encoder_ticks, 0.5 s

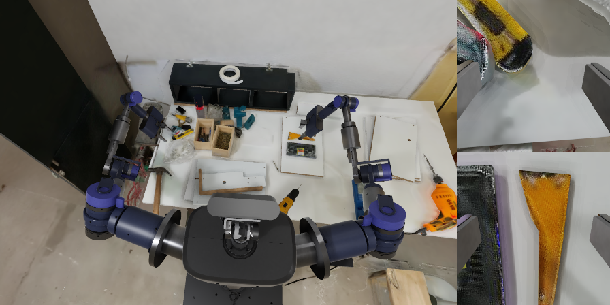R joints 149 -60 -105 -50 52 101 -71, 661 -331 87, 5 34 -94, 99 -13 1, 70. L joints 39 63 -80 -52 -58 101 85, 611 431 58, -7 -50 -86, -99 14 0, 67. Camera -189 19 1314, 49 3 -87, 7 -100 0
3747,1368,853,1484,2637,3192,1243,70,2495,2769,1143,1457,1387,3193,3013,67

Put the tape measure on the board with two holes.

3744,1368,849,1487,2635,3193,1241,70,2430,2773,1163,1557,1396,3177,3068,71
